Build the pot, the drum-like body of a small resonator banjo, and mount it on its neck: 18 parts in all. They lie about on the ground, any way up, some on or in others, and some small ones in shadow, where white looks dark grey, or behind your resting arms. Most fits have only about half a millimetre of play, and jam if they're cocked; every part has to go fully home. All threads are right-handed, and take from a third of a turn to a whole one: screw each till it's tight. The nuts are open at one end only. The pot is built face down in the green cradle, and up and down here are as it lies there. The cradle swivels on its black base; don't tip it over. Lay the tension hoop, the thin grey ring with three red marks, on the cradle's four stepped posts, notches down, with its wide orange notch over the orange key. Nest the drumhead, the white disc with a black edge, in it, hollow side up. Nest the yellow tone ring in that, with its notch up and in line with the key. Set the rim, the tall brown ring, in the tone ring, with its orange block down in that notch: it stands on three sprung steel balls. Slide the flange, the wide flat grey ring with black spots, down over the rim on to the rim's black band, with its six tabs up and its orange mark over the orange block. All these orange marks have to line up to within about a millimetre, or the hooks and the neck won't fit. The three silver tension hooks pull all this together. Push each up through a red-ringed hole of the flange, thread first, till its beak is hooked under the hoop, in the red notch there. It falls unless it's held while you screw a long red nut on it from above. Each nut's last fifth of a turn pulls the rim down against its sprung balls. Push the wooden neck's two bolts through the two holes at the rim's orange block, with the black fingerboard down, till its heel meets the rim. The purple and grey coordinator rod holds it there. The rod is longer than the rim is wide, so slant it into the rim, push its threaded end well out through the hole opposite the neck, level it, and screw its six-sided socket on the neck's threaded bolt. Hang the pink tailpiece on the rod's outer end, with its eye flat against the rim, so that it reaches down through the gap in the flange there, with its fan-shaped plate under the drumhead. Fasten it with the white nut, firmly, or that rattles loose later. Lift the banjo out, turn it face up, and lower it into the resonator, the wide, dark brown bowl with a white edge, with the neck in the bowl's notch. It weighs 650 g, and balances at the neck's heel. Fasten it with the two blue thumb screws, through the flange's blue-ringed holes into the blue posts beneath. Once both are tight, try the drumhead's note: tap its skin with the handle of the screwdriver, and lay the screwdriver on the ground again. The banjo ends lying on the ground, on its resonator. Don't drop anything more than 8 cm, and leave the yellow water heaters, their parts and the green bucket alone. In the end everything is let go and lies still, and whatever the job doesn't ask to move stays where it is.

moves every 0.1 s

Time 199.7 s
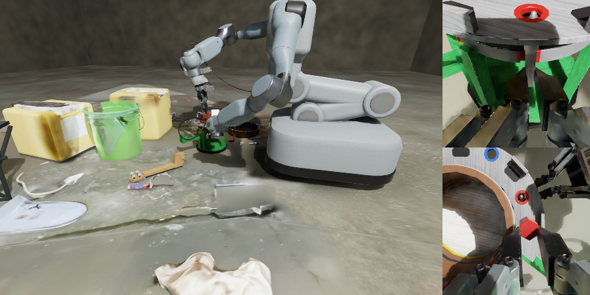C524 R479588575525597492479497402016e512482647 L488620574488548587599500514007e551536454

L499497498
L499496498
L500495499
L500494500
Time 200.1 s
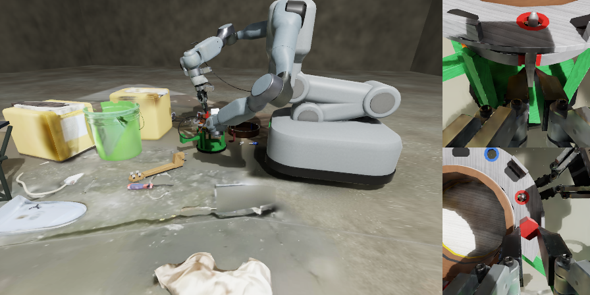C524 R479588575525597492479497402016e512482647 L487618574488548587599499514007e551535453

L500494500
L500496499
hold
hold
